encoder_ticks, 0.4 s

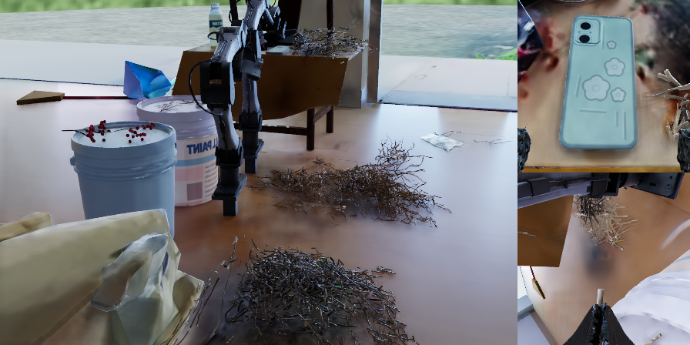R joints 88 57 79 -68 -13 85, -33 24 408, -21 68 -71, 5 -71 -70, 4. L joints 84 83 117 -77 7 2, 52 551 501, 20 71 -67, 97 -22 5, 94. Camera 388 -2210 820, -14 94 -32, 99 14 -1
3050,2697,2947,1271,1896,3019,4,3008,2987,3381,1170,2133,2076,94

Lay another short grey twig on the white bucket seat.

3212,2744,2963,1357,1981,2984,0,3008,2987,3381,1170,2133,2076,94
